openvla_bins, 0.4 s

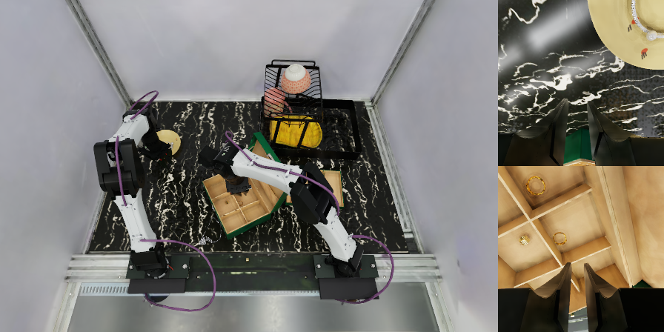R -22 91 953, 16 25 95, 98 -17 -12, 15. L -321 -6 1059, -3 53 85, 51 -72 47, 21. Camera 955, -1 -51 -86

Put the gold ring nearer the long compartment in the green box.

143 136 98 129 126 133 46 151 148 109 129 134 141 66
